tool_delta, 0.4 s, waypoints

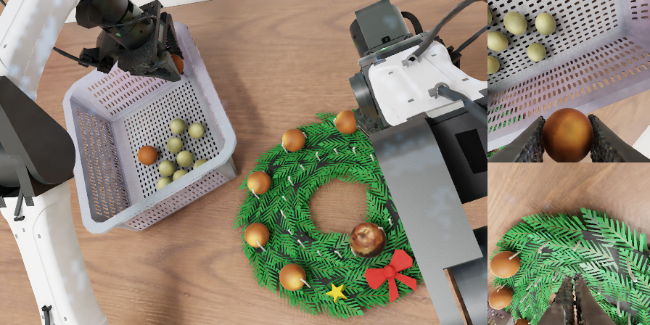R -39 629 386, -15 95 28, 54 32 -78, 0. L -353 548 570, 11 99 9, 6 -10 99, 33. Camera 699, -33 79 52, 92 39 0

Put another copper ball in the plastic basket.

R500500500501500500500 L548510557505500475496
